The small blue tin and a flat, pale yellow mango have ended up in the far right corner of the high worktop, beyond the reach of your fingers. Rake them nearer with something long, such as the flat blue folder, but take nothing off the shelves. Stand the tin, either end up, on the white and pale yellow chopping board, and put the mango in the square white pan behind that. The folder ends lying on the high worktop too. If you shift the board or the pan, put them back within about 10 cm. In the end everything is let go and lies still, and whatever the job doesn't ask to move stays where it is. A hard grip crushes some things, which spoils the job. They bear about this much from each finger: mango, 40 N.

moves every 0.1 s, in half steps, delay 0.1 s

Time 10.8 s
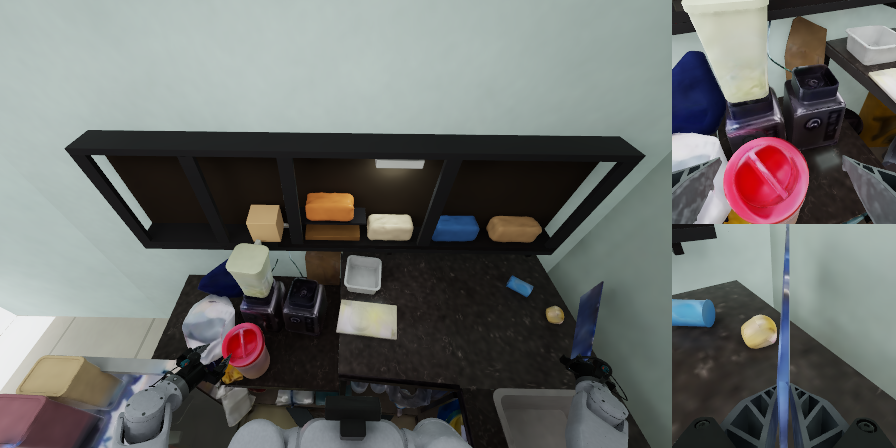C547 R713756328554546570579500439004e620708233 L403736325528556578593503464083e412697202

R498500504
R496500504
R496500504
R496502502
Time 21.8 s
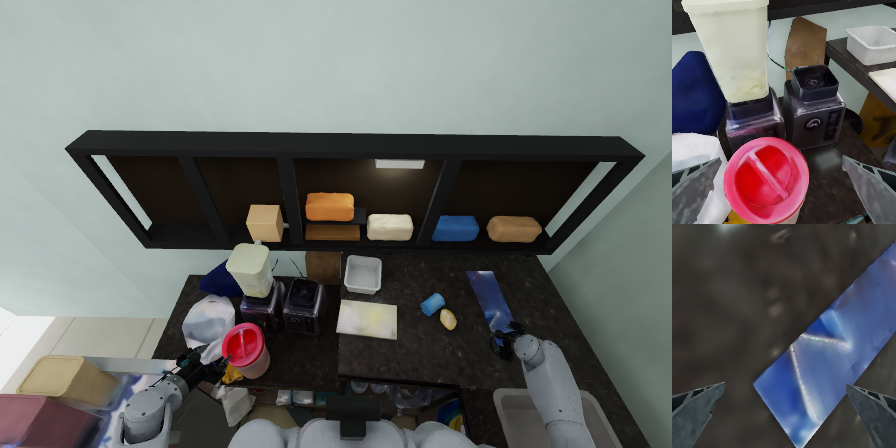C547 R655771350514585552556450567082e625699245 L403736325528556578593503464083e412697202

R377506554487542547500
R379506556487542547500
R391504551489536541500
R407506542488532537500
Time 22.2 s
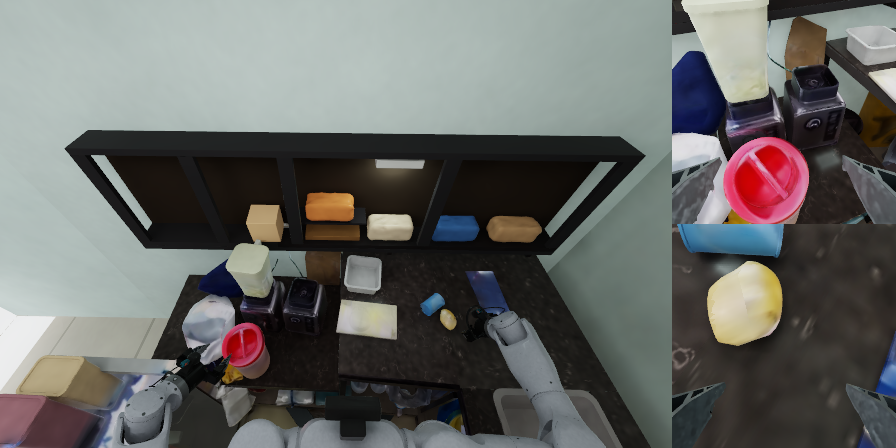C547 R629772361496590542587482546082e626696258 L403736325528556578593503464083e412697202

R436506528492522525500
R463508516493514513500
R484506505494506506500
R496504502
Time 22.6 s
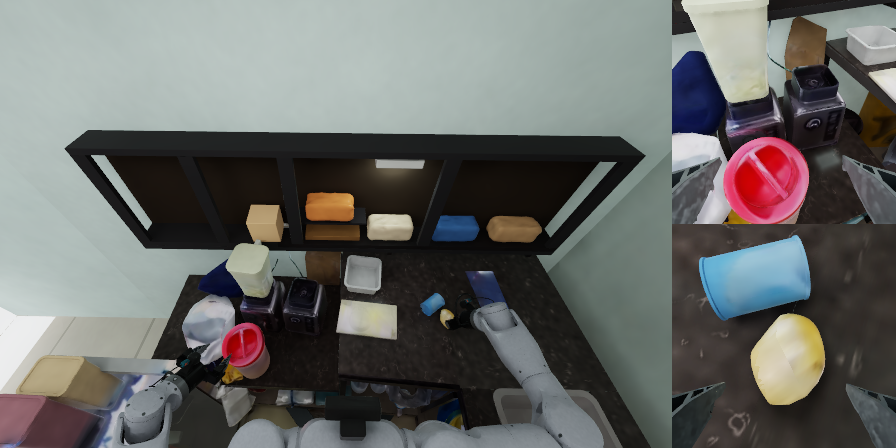C547 R617772367487591539595500532082e625694266 L403736325528556578593503464083e412697202

hold
hold
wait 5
R500504500500508500500
R498508504500514500500
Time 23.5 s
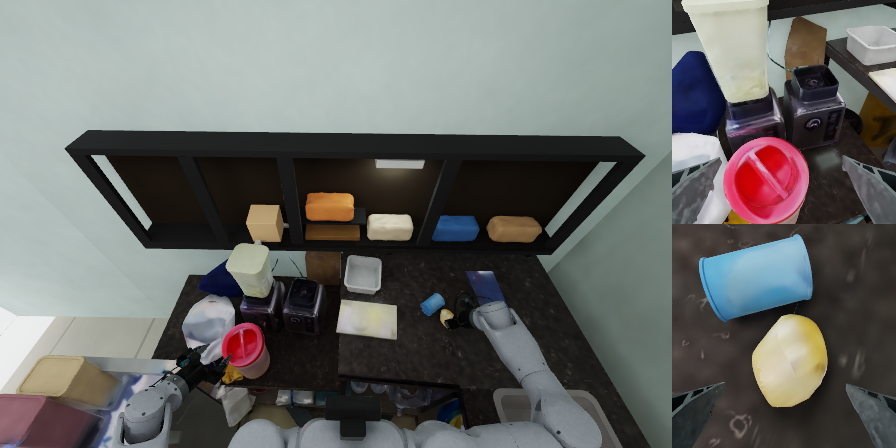C547 R617773367487591539595500531082e625694267 L403736325528556578593503464083e412697202

R495518508500526500500
R495524514500536500500
R491542517500524498500
R492552525500510498500
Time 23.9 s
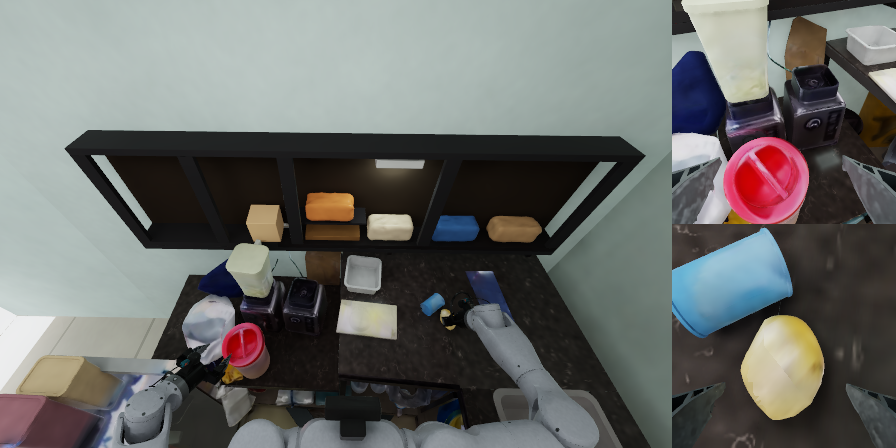C547 R617777369495591541599501511082e625694269 L403736325528556578593503464083e412697202

R493548516
R497534512
R499516508500500500492
R500506504500500500492
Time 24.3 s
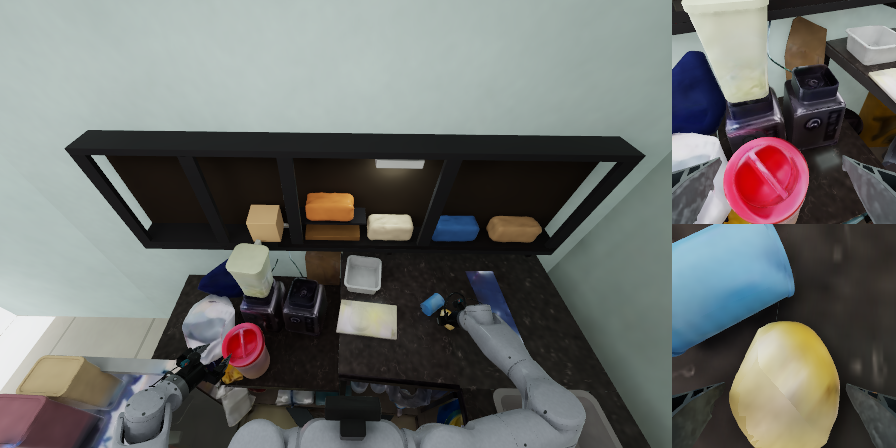C547 R616785372497591540600500508080e623694275 L403736325528556578593503464083e412697202

R500500502500500500484
R500500500502500500484
R498500500502500500484
R500500500500500500484
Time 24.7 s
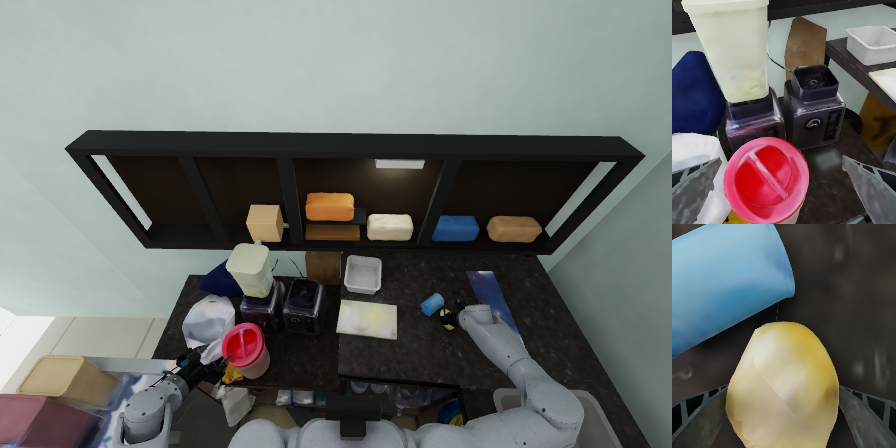C547 R616785373497591540600500508064e623694275 L403736325528556578593503464083e412697202

R502500500500500500484
R502500500500500500492
R500500500500500500492
R498490500500500500492
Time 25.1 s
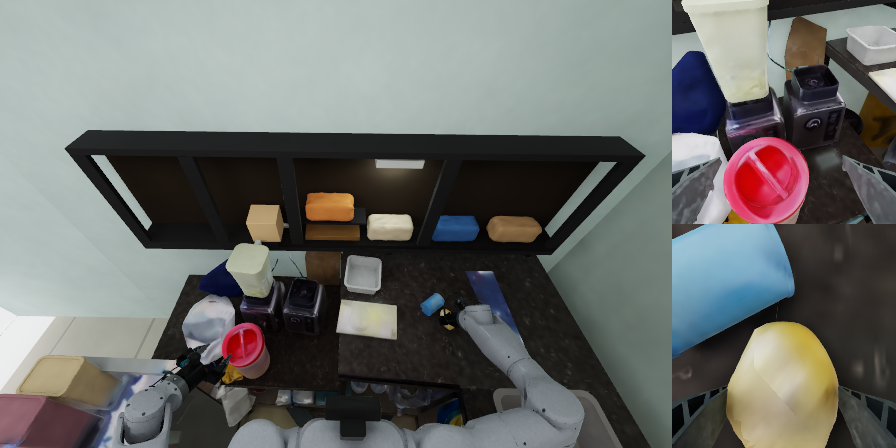C547 R616785373497591540600500508063e623694275 L403736325528556578593503464083e412697202

R500482500
R500462504
R500446504
R500450506
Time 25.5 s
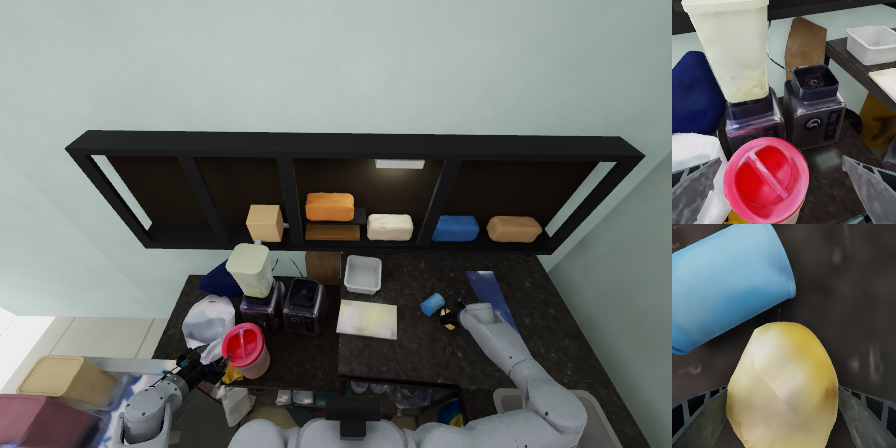C547 R616781372497592539600500509063e624693274 L403736325528556578593503464083e412697202

R502464506
R502482504
R500492504
R500496502
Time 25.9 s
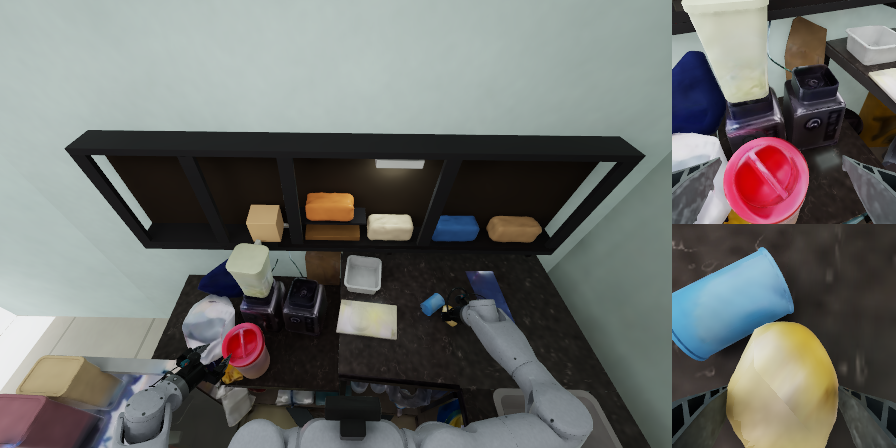C547 R616776372497592540600500508063e624693272 L403736325528556578593503464083e412697202

R500496502
R500496502
R502496502
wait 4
R488494507
R477486514
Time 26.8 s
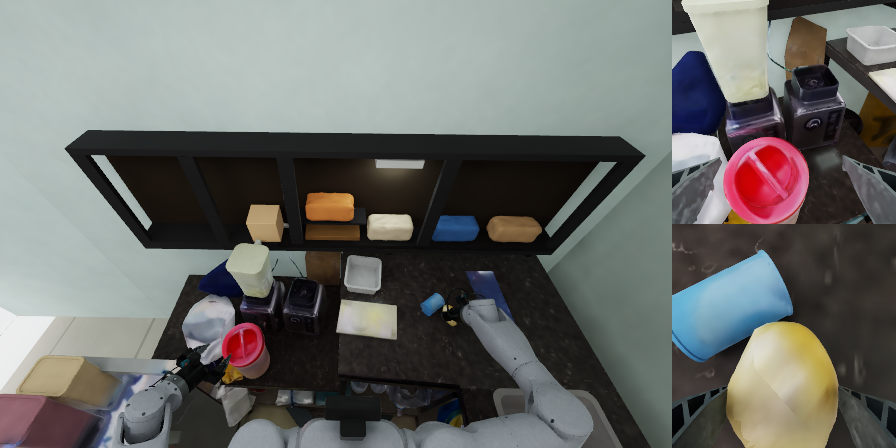C547 R616775373497591540600500508063e624693272 L403736325528556578593503464083e412697202

R444470530502502500490
R421456541504504500490
R397448553504504500490
R388446560504504500490
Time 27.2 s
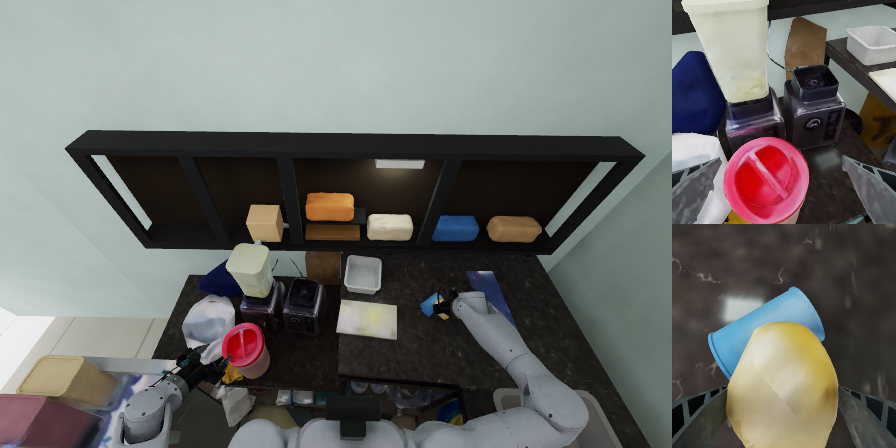C547 R606769378499591541600500503063e622691278 L403736325528556578593503464083e412697202

R380454564504502500490
R378464564504504500490
R376480564504504500490
R372490567504504498490e428474597
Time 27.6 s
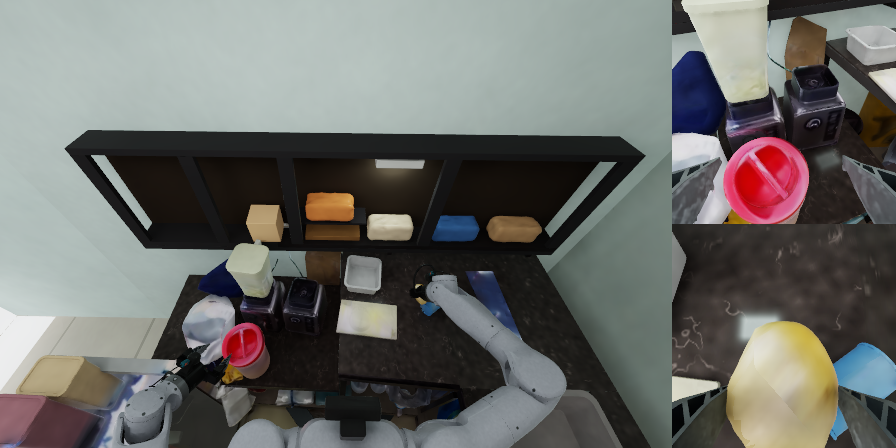C547 R583761391500590544600501498063e615686293 L403736325528556578593503464083e412697202

R372500565502506498490e418480596
R372502563502504498490
R370504563504504498490
R368504563504506498490
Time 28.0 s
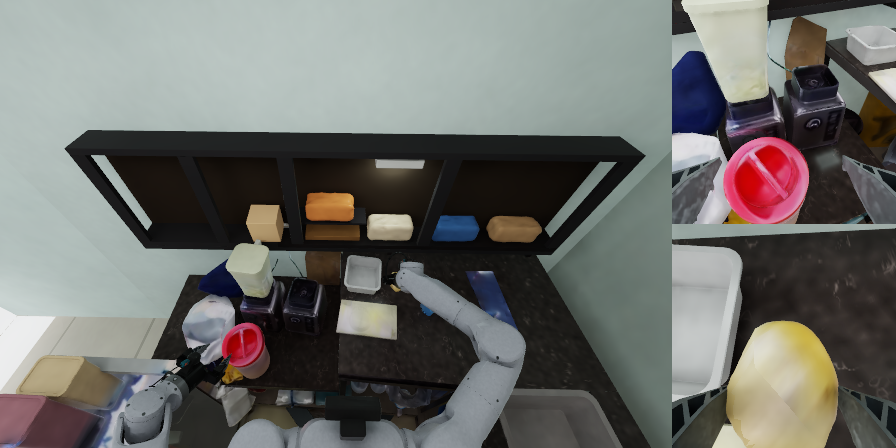C547 R560759404503589546600500492063e599683310 L403736325528556578593503464083e412697202

R370506561502506500490
R372508561502506500490
R397528549
R418546538502502500490
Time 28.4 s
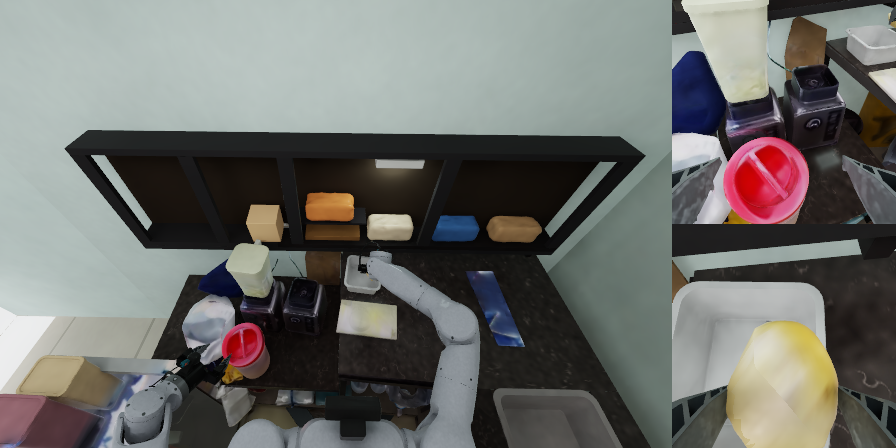C547 R536760417506588547599500486063e578686323 L403736325528556578593503464083e412697202

R458572525
R483588515
R499590508
R500582506
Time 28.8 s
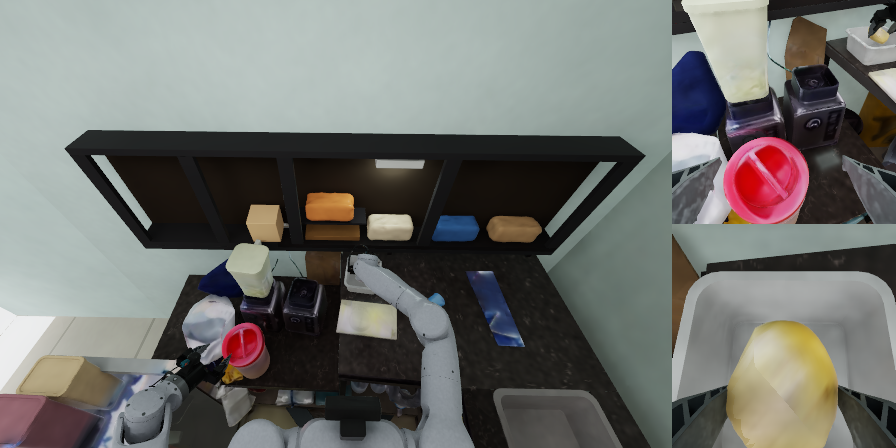C547 R529773422506587548599501486063e565695327 L403736325528556578593503464083e412697202

R496560504
R498542500
R498520500500500500514
R498508500500500500508
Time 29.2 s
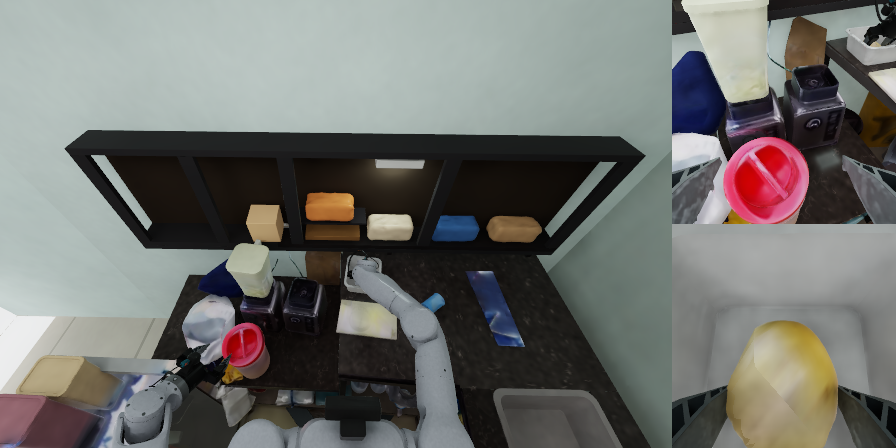C547 R529783423507588548599501486065e561701327 L403736325528556578593503464083e412697202

R500502500
hold
hold
hold
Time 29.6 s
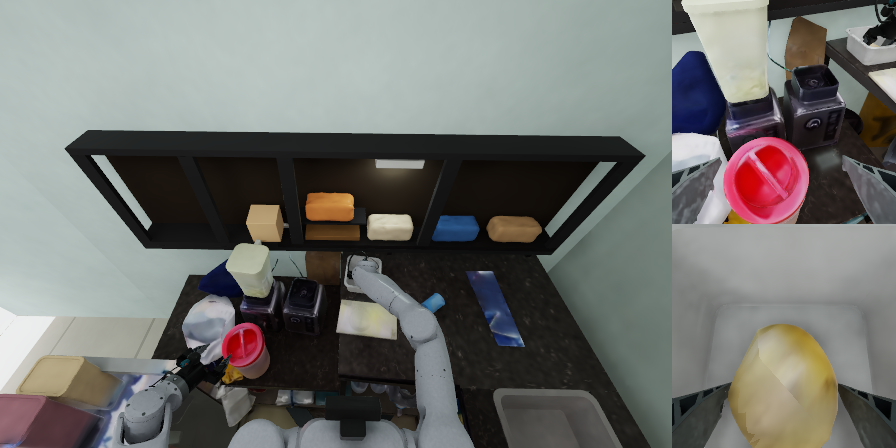C547 R529784423506588548599501486071e561701327 L403736325528556578593503464083e412697202

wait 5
R498488498500500500508
R498474496500500500508
R500440496500502500505
R500412494
R501398492500498500500
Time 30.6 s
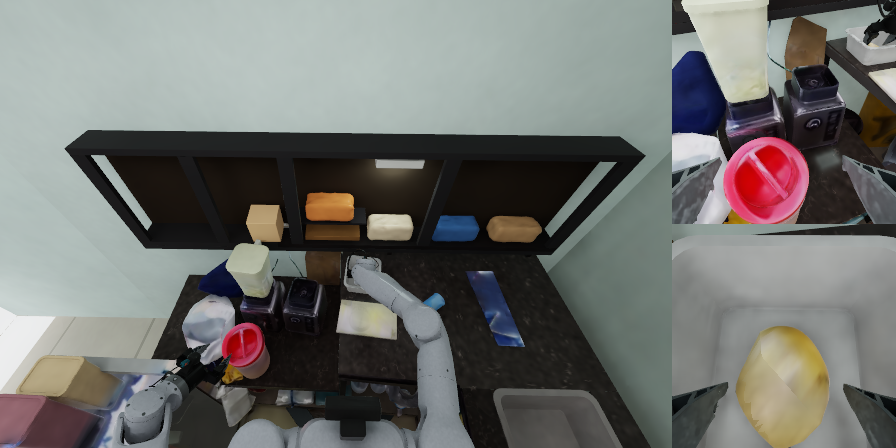C547 R528777422507588547599500485078e563697327 L403736325528556578593503464083e412697202

R505400490500494500500
R525428484497478492500
R543458477493464486500
R564486470489454481500
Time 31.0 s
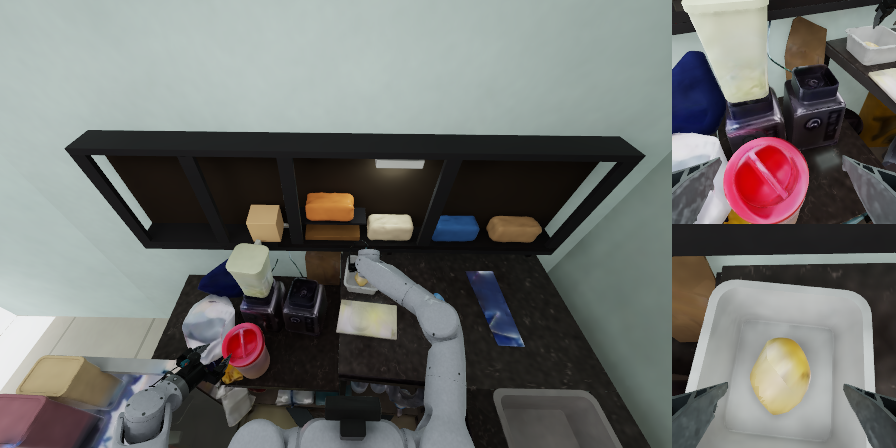C547 R530761419505588546600496498078e571687325 L403736325528556578593503464083e412697202

R574496467489446479500
R578502465487444479500
R578504463485444479500
R578504463486444477500
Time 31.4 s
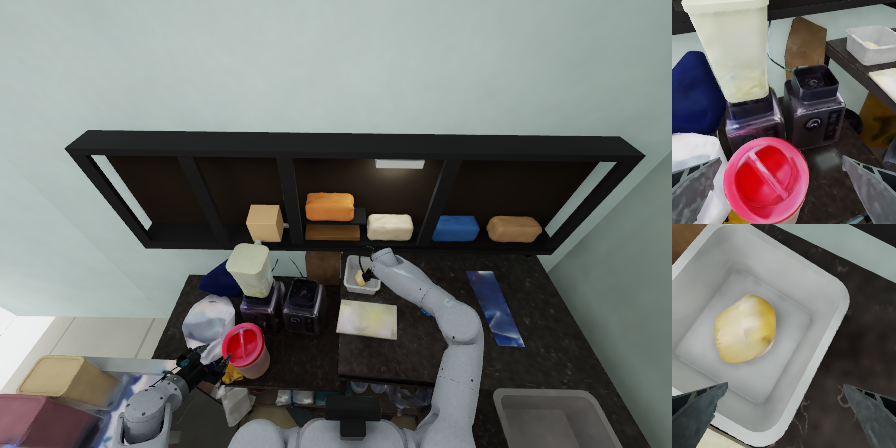C547 R543761412501592539590482540078e582682321 L403736325528556578593503464083e412697202

R578502463486442477500e515444479
R576502463486442477500e499436482
R580496467488440473500
R574496465486442475500
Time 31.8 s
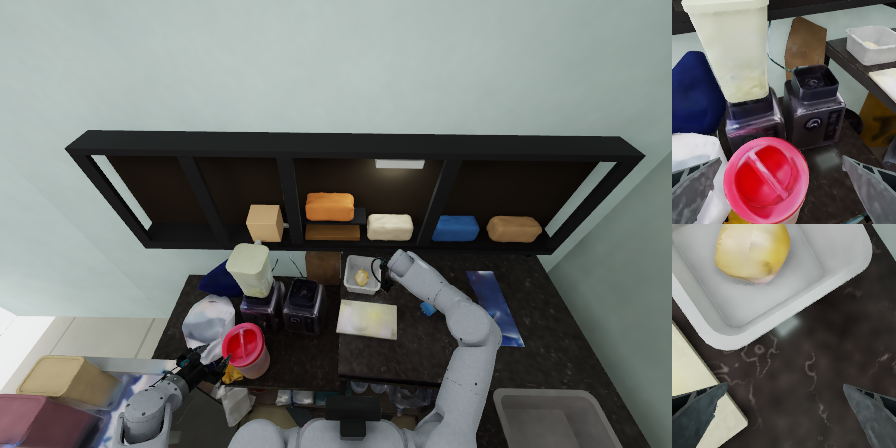C547 R558763404501595530560476576078e585673317 L403736325528556578593503464083e412697202

R572498467486442477500
R572500467488442477500
R572502465488442477500
R570502463486442477500
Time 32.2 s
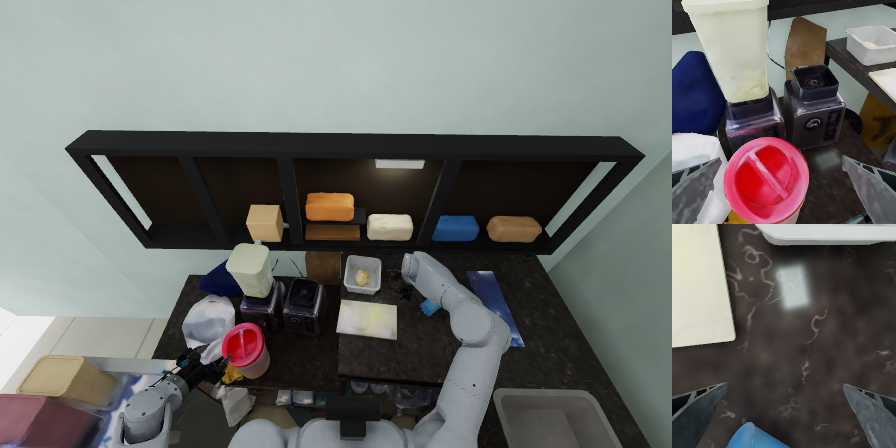C547 R572764396506597522516477596078e586667314 L403736325528556578593503464083e412697202

R572502465486444477500
R570502465486442477500
R570504463486442477500
R562502468489450481500e523490480
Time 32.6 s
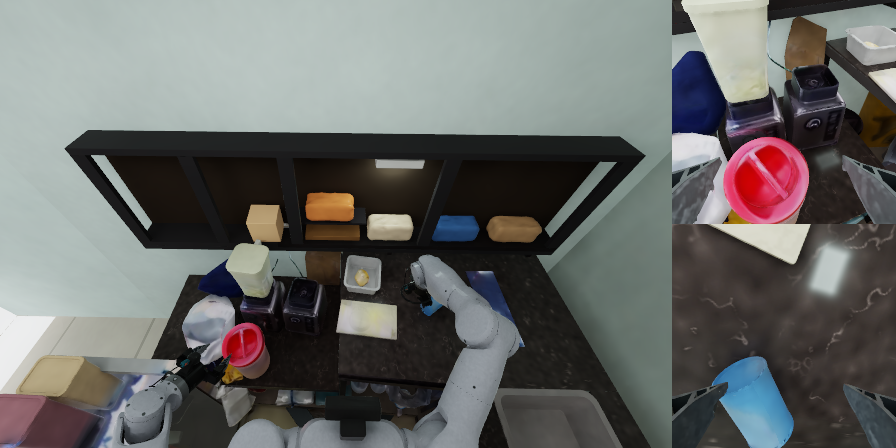C547 R587765389515598516469489594078e587664312 L403736325528556578593503464083e412697202

R554502472491456485500e523494480
R535502482493470490500
R521500489496482494500
R508498497500492498500
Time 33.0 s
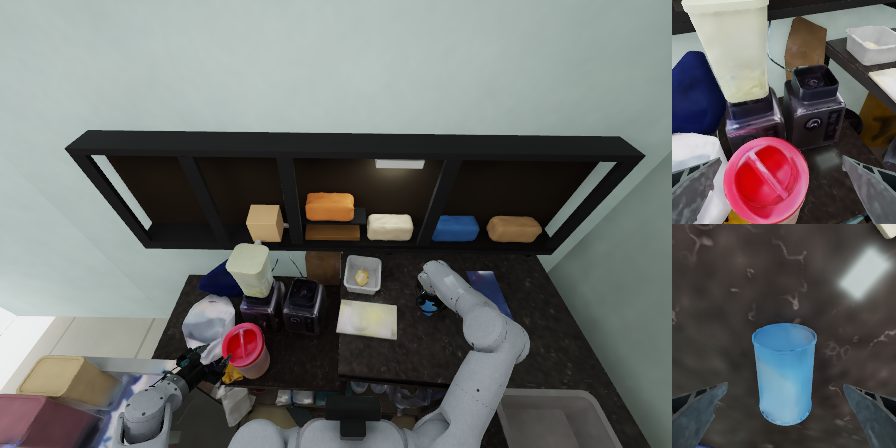C547 R597766383521597514443500582078e590663309 L403736325528556578593503464083e412697202

hold
hold
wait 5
R509514507
R517528513
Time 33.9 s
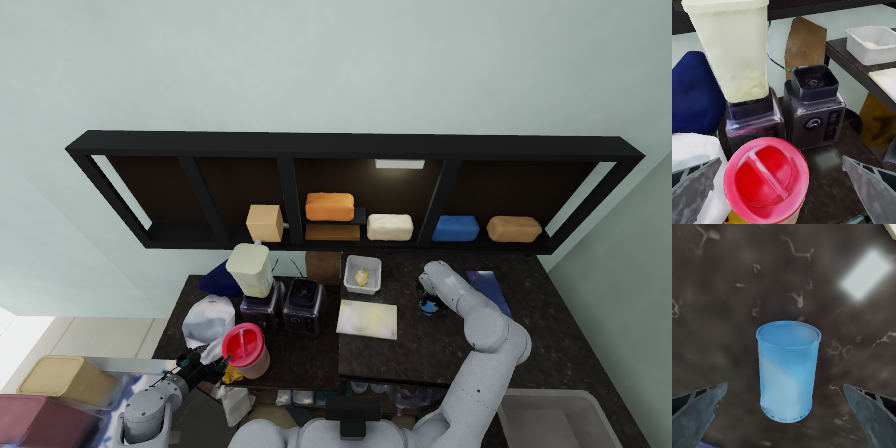C547 R597766384521597515441500581078e590663309 L403736325528556578593503464083e412697202

R521558513
R521580513
R513572507
R506552504
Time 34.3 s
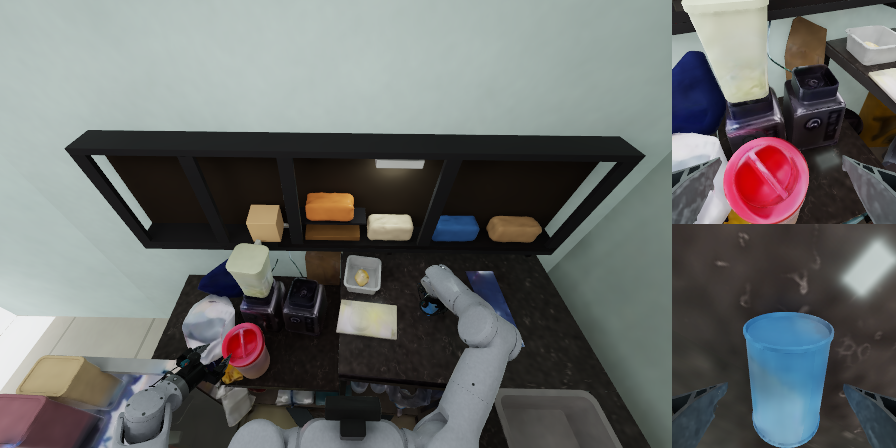C547 R602777386521597516442499581078e590670313 L403736325528556578593503464083e412697202

R500526504500500500460
R498510500498500500460
R496500502500500500460
R494500500500500500460
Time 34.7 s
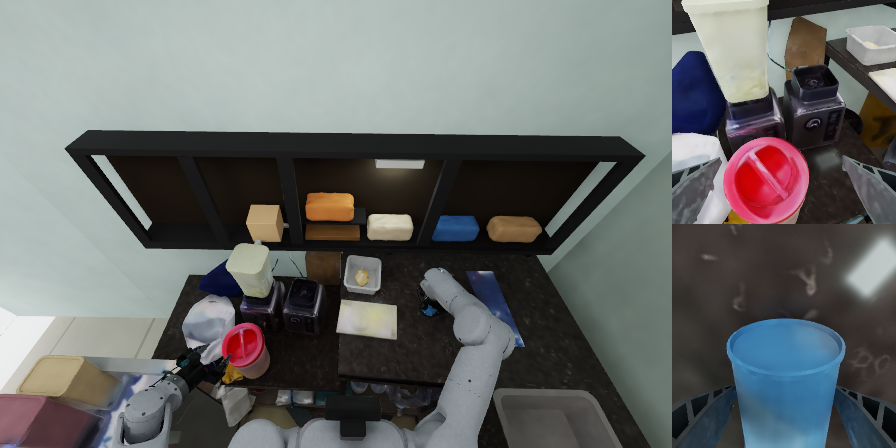C547 R603782387521597515442500581060e590674315 L403736325528556578593503464083e412697202

R494500500500500500460
R496500500500500502460
R496490500
R498482500
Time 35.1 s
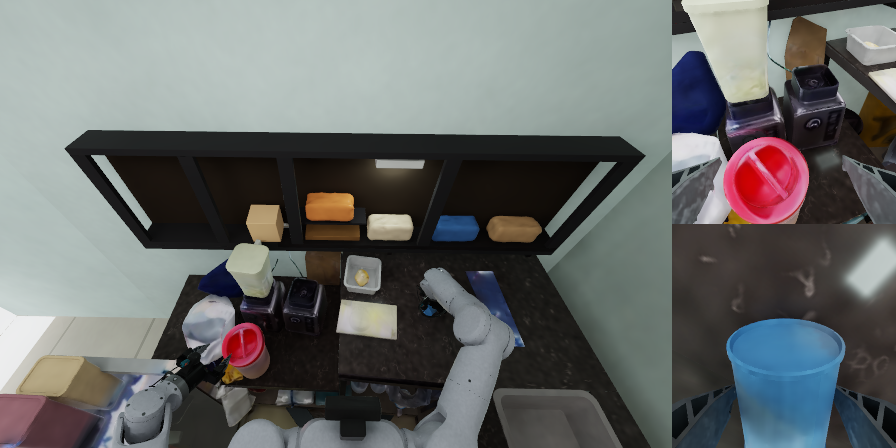C547 R602782387521597515442500581060e589673315 L403736325528556578593503464083e412697202

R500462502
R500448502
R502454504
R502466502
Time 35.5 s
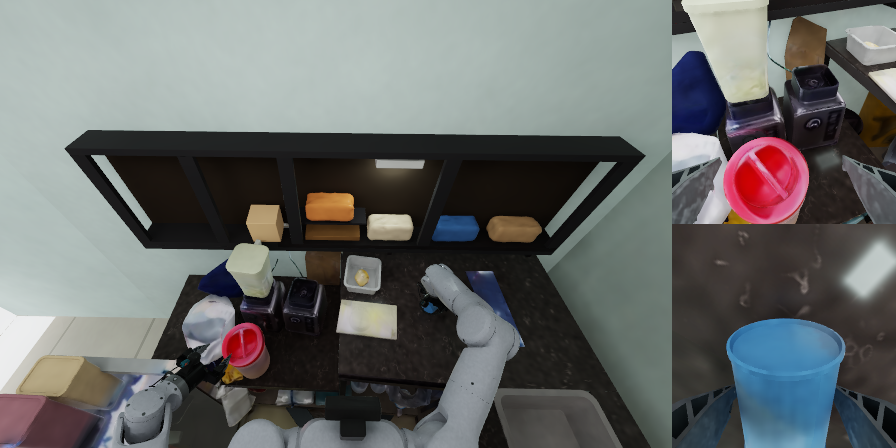C547 R602775387521597515442500581060e590670313 L403736325528556578593503464083e412697202

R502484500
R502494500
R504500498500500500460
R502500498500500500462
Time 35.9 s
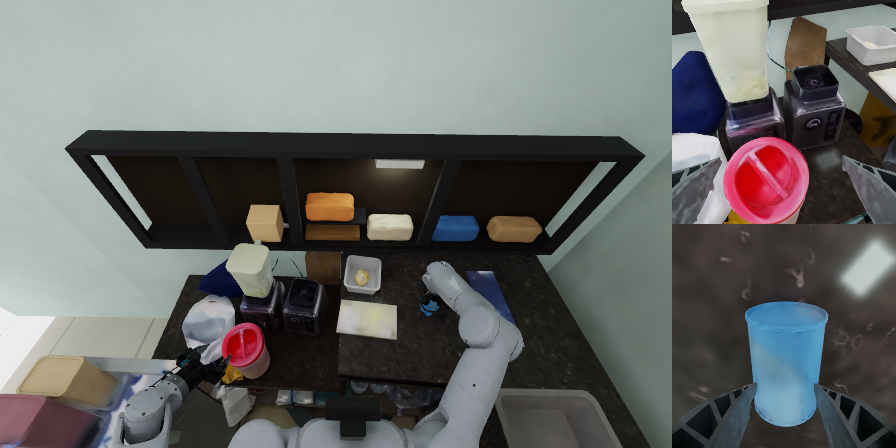C547 R602772387521597516442499581030e590668312 L403736325528556578593503464083e412697202

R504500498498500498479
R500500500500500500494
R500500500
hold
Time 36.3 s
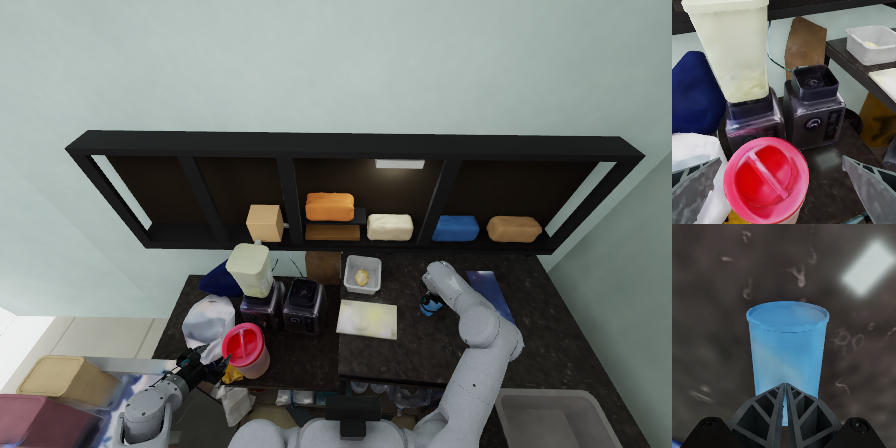C547 R602772387521597515442500581000e590668312 L403736325528556578593503464083e412697202

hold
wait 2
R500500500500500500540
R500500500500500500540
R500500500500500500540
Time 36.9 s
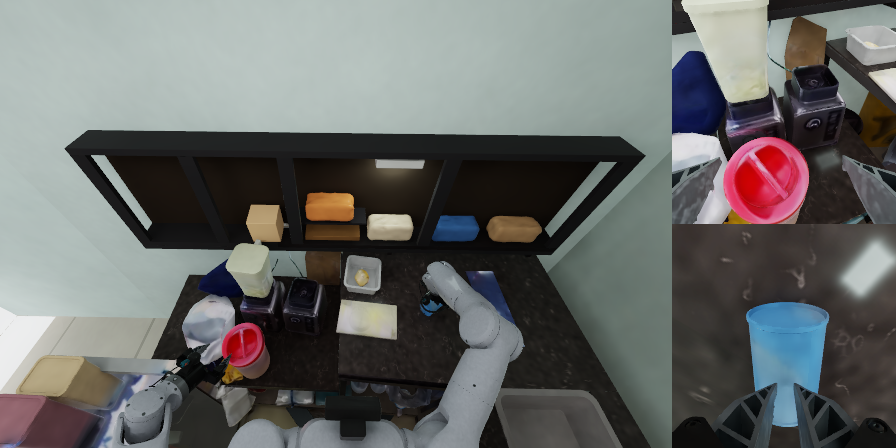C547 R602772387520597515442499581021e590668312 L403736325528556578593503464083e412697202

R500500500500500500540
R500500500500500500538
R500500500500500500523
R500500500500500500507
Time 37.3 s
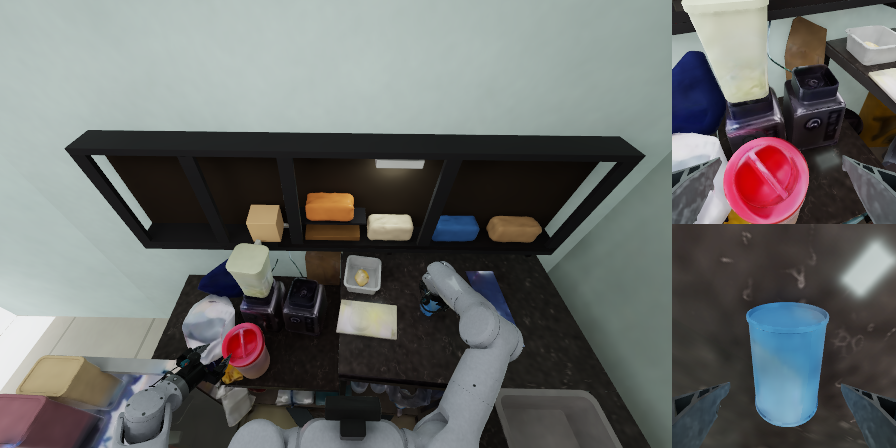C547 R602772387520597515442499581078e590668312 L403736325528556578593503464083e412697202

hold
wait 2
R502512500
R502524500
R504546500498502498500
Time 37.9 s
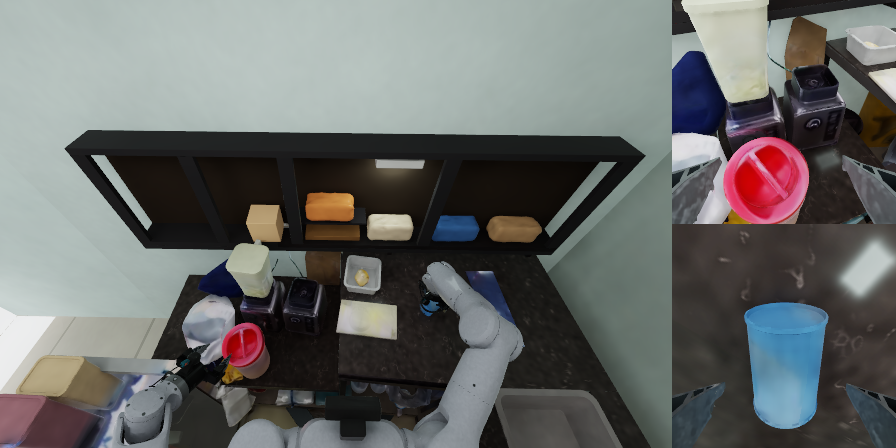C547 R602773387520597516442499581082e590669313 L403736325528556578593503464083e412697202

R504560500
R498554498
R498538498
R498518502500500500460
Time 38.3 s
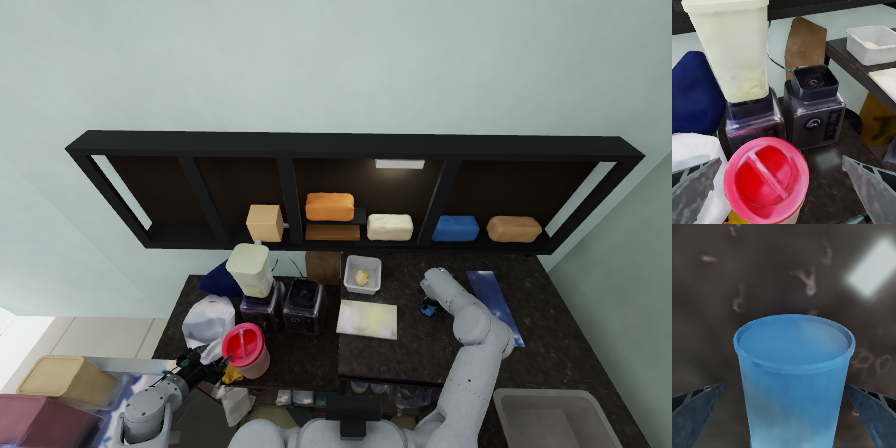C547 R603783387521597515443500582082e589674315 L403736325528556578593503464083e412697202

R498506502500500500460
R496500502500500500460
R496500502500500500460
R496500502500500500460
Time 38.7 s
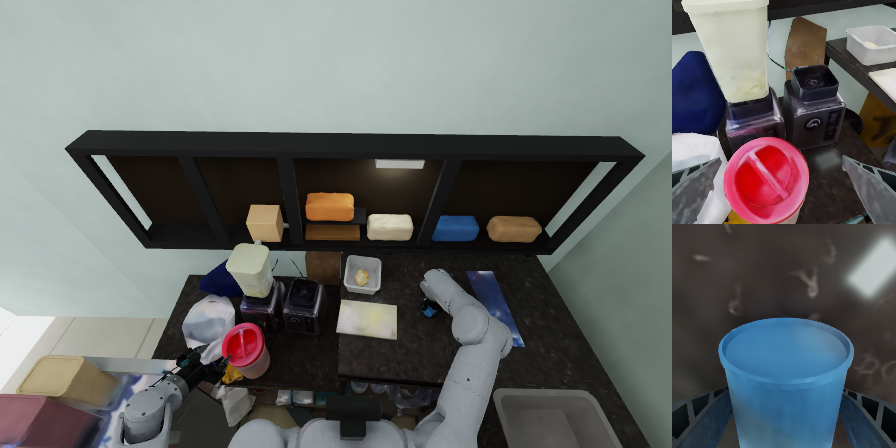C547 R603784387521597514443500582059e589675316 L403736325528556578593503464083e412697202

R496500502500500500460
hold
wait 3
R500486500
R500470500
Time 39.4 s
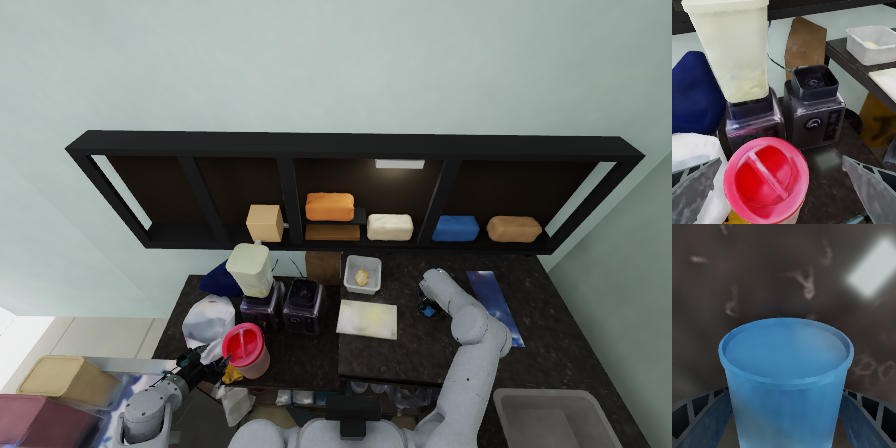C547 R603784387521597514443500582059e589675316 L403736325528556578593503464083e412697202

R494446500504504504490
R490430499509510507490
R472444498517524519490
R456464497526534530490
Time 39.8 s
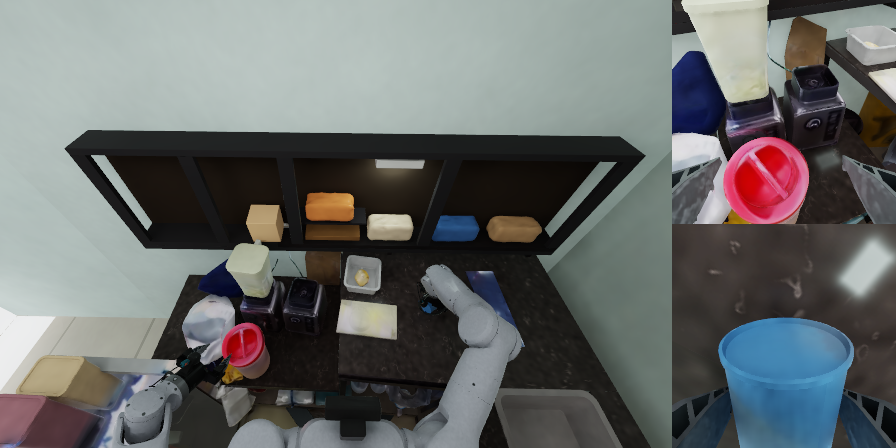C547 R600775386518597517448495585059e592669311 L403736325528556578593503464083e412697202

R445478490531540538490
R441480488533544542490
R437480486535544542490
R437480486535544542490e575532425
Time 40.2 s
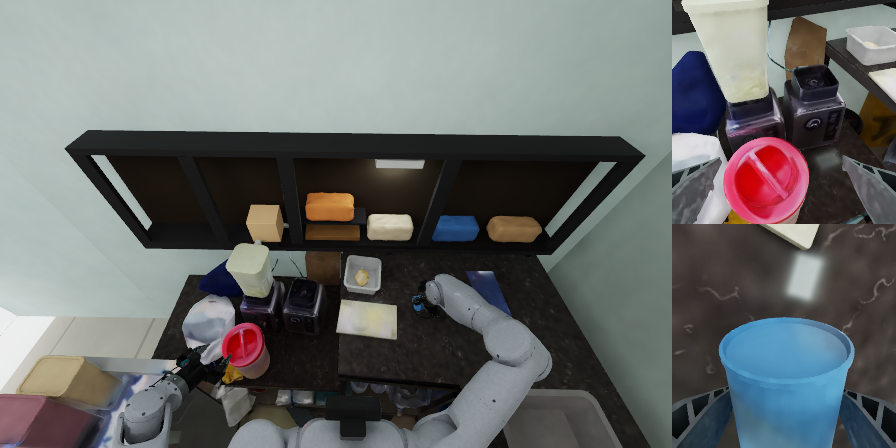C547 R589770385501593536480465592059e603667300 L403736325528556578593503464083e412697202

R435482484531542544490e571548427
R433484484529542548490
R433490482527538548490
R431494481523534551490
